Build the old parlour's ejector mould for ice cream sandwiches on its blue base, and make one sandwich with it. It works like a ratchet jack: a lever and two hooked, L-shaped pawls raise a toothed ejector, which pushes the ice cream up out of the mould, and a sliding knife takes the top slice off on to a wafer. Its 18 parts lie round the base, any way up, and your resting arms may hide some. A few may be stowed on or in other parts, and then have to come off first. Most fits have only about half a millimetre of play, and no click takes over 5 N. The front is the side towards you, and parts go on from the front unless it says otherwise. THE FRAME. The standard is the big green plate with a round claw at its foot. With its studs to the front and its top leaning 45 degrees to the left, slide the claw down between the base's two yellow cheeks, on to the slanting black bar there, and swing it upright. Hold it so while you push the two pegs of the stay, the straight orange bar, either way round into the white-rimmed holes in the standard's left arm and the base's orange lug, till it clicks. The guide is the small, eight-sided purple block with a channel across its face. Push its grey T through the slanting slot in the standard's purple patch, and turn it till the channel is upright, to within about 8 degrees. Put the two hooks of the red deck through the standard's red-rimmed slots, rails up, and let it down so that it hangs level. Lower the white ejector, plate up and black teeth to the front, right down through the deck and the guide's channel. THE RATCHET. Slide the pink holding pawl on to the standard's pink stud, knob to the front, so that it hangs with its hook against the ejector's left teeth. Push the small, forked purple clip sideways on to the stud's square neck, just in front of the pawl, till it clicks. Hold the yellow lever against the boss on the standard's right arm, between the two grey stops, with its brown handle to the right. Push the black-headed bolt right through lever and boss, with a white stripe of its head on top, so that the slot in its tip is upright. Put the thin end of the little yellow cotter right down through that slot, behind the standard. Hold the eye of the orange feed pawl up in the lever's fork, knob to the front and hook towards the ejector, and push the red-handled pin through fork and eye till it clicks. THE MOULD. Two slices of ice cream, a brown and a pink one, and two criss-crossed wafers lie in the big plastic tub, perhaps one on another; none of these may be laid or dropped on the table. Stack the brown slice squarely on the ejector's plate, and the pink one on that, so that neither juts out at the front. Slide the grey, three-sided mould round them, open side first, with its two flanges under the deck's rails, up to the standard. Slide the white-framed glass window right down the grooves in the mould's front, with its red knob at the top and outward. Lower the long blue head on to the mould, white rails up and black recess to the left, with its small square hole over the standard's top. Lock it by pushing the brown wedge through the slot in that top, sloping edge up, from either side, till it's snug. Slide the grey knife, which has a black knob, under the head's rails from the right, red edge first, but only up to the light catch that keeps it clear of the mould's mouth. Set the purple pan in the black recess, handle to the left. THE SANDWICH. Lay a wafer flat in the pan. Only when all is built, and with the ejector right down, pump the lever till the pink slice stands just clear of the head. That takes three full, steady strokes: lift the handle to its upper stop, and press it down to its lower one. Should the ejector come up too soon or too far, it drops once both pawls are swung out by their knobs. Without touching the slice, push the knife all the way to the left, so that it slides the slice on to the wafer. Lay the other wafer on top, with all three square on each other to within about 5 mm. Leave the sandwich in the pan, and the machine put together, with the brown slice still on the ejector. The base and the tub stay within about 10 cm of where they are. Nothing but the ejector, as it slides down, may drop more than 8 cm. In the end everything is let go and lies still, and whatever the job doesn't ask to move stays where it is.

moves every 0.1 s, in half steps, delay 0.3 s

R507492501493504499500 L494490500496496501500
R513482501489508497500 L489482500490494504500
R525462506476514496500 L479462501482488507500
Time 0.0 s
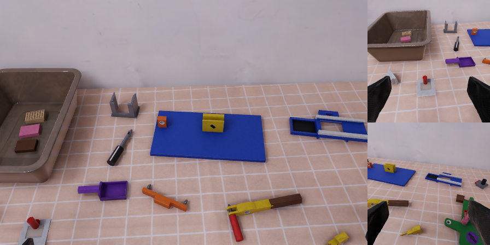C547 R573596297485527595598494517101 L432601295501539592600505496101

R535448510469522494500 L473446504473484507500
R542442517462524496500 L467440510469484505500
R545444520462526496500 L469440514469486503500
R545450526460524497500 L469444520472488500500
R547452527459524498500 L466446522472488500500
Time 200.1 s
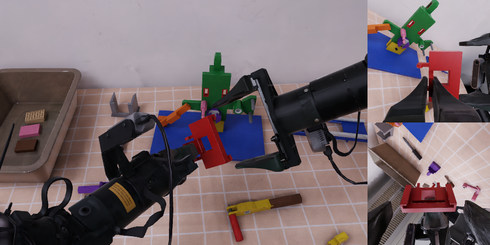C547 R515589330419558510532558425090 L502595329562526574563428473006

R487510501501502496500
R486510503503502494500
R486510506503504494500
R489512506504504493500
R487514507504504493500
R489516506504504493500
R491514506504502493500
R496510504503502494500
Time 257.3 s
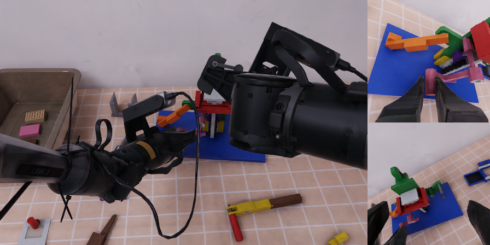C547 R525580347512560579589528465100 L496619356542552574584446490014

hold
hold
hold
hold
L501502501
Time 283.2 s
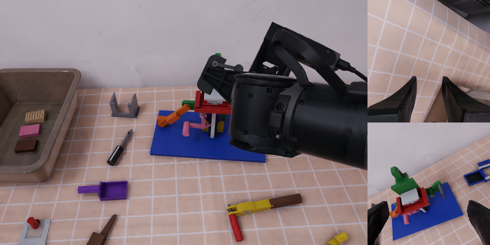C547 R525580347512560579589528465100 L377611309478592532457462582033

L586538362485432439500
L568524413490454456500
L548512458496476473500
L528504489499492487500
L521502496500496492500
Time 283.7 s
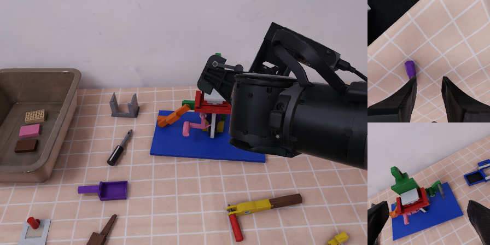C547 R525580347512560579589528465100 L384619280501599514418493556033

L518504496500498492500
L518504496501498493500
L517504497500498494500
L511502497
L506500500
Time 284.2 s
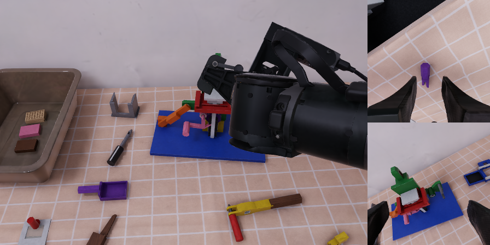C547 R525580347512560579589528465100 L387620277506599514414499551033

hold
hold
hold
L501516504497502503500
L503532506493502504500
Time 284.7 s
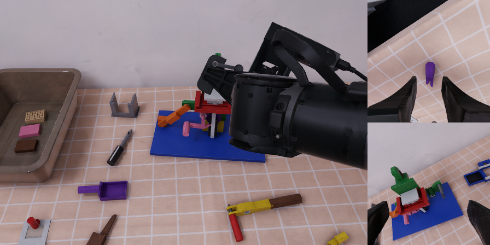C547 R525580347512560579589528465100 L389620276508599514414500550033

L501542507491502506500
L496542507494502506500
L494536506494502506500
L493530504497502506500
L494522503
L493520501
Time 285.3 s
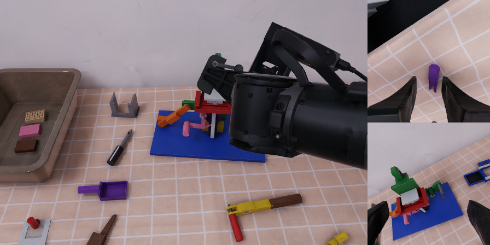C547 R525580347512560579589528465100 L391625277508599511414502551033

L496520501
L496522501
L496522501
L494518503
L496514504
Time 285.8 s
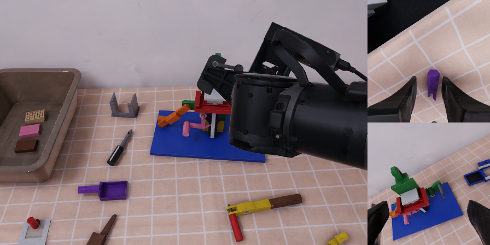C547 R525580347512560579589528465100 L391629278507599510414501551033

L496508504
L497506503
L497506503
L497506503
L496504501
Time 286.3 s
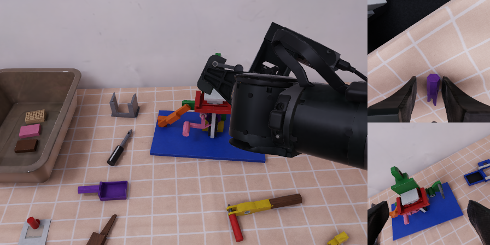C547 R525580347512560579589528465100 L391631278506599509414501550033

hold
hold
hold
hold
L500500500500500500476
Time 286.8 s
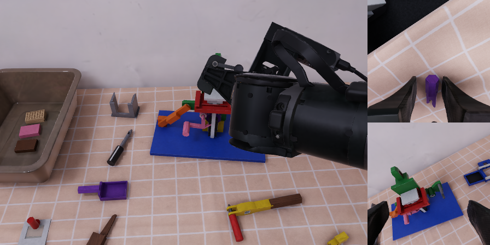C547 R525580347512560579589528465100 L390632278506599509414501551033

L500500500500500500476
L500500500500500500489
L500500500500500500494
L500500500500500500494
L500500500500500500494
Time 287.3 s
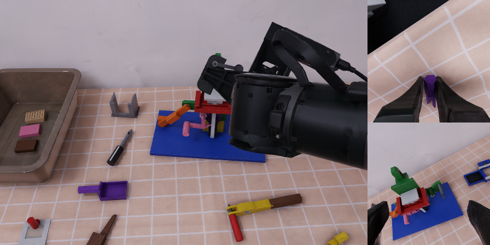C547 R525580347512560579589528465100 L390632278506599509414501551016

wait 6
L500490500
L501478501
L497452514501504504490
L489428528504508507490
L480422562513516518490
L474424590518524527490
L477428619527530533490
L479430638534534537490
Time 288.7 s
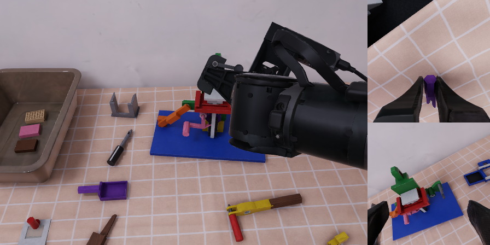C547 R525580347512560579589528465100 L389625282503599512416497554016

L488432641538530536490
L496430639538528533490
L505434619534524528490
L509436603530522524490
L515438592528520520490
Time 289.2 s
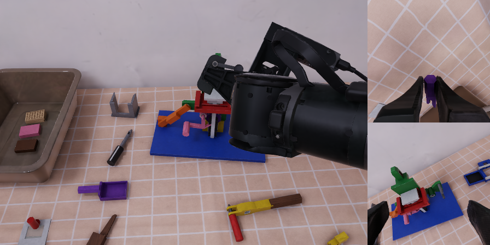C547 R525580347512560579589528465100 L387614305488595530433470568016

L519436591530520519490
L532432598532522519490
L542426605535524519490
L563424615538526519490
L578424619539530517490
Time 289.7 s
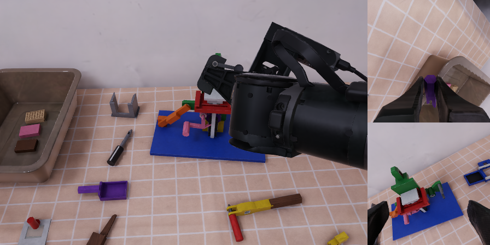C547 R525580347512560579589528465100 L391605325483586549449450570016

L598428619540530514490
L610430614540530512490
L621440603537530509490
L627450594534530506490
L634474579527528504490
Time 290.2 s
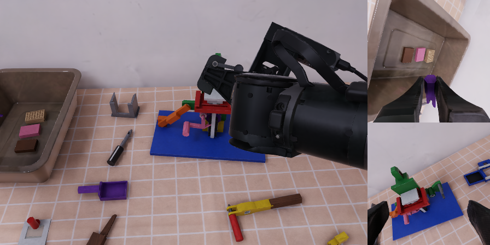C547 R525580347512560579589528465100 L407593347487570570470430565016

L640496567523528503490
L644516552517528503490
L648528542514526503490
L648532528514526503490
L651534519514524503490
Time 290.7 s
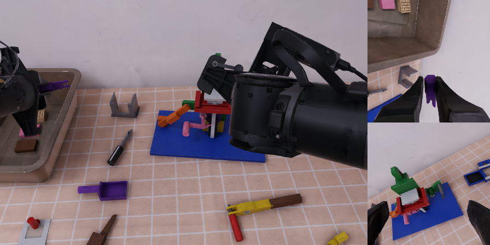C547 R525580347512560579589528465100 L435592363503558582486419557016

L644534507514524503490
L639534498513522504490
L622528492513520504490
L608522489511518503490
L588512489513514501490
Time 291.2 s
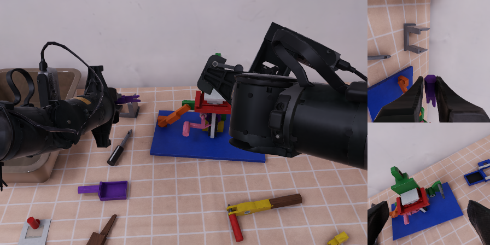C547 R525580347512560579589528465100 L467603366517554582499417555016

L576504492511510500490
L566496499511506500490
L564490502508504500490
L542486506507502499490
L523482509507502499490
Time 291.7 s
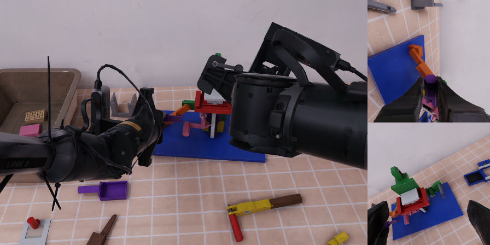C547 R525580347512560579589528465100 L487612362526552581508415552016

L508482509507500499490
L504480510507500499490
L504480510507500499490
L504482510
L503484509
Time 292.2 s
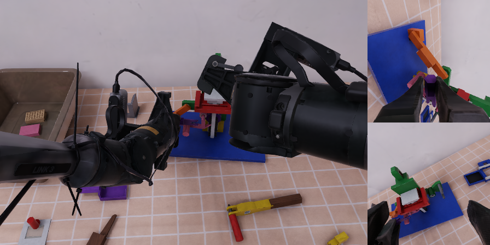C547 R525580347512560579589528465100 L493613361527552581509415551016

L503488506
L501492501
L501496501
hold
hold
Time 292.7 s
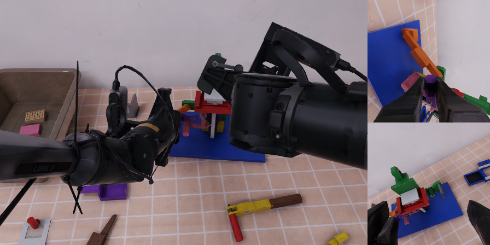C547 R525580347512560579589528465100 L493611362527549583508413549016

L501496499
L501496499
L501496499501498499490
L501494499
L503494500
L504498499
L507498499
L507498499
L506500500
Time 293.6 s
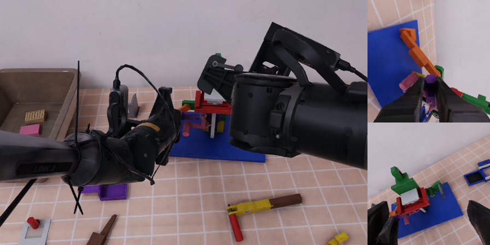C547 R525580347512560579589528465100 L494610363526549583509413548016

L503502503
L501504504
L501506504
L501508501
L504510499
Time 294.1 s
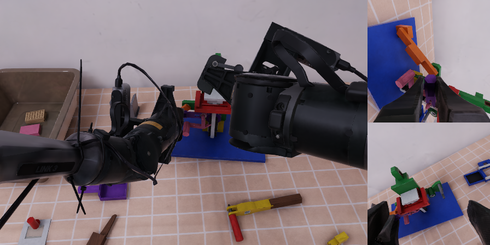C547 R525580347512560579589528465100 L495609363527548584508412547016

L506510497
L507510499
L509510497
L511510497
L511512497
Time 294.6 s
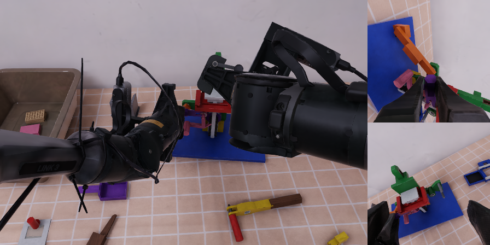C547 R525580347512560579589528465100 L495609363526547584508412547016

L511510497
L510512496
L510510496
L511512497
L511512497
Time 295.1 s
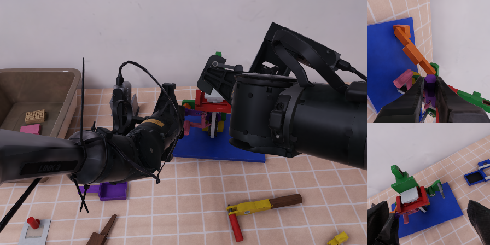C547 R525580347512560579589528465100 L495609364525547584507412547016

L510510496
L510510496
L509510497
L504510499494500500490
L501510499493500499490
L500510497493500499490
L497510500492500497490
L494508500490500499490
L496508499490500499490
L499508499493500499490
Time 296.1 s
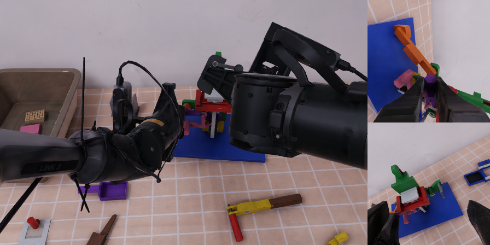C547 R525580347512560579589528465100 L495609364525548584507412548016

L497504500
L494502500
L494502500
L496502499
L497502500
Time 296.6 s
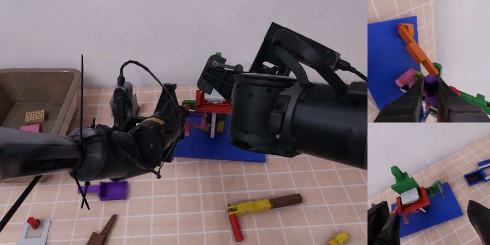C547 R525580347512560579589528465100 L496610363526550582507414550016

hold
hold
hold
hold
hold
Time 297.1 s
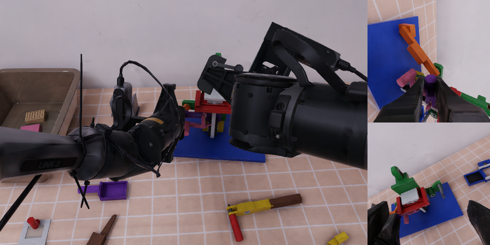C547 R525580347512560579589528465100 L495610363526551582507414551016

hold
L503500500
hold
L504500499
L507500499
L509500497
L511502497
L510502499
L511502497
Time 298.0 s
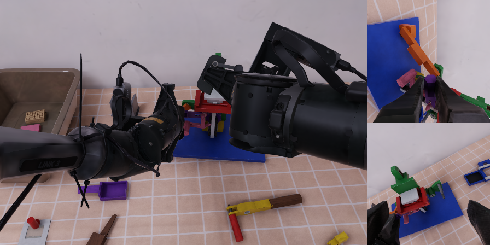C547 R525580347512560579589528465100 L495610363525551582505415552016

L511502497
L510502499
L510502499
L508502500
L507502499
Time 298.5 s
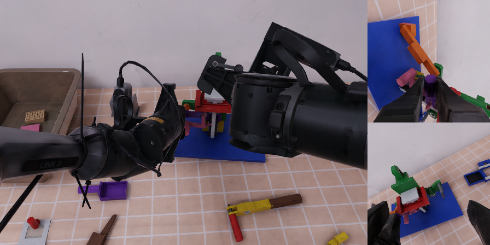C547 R525580347512560579589528465100 L496610363525551582505415552016

L507502499
L507500499
hold
hold
hold
hold
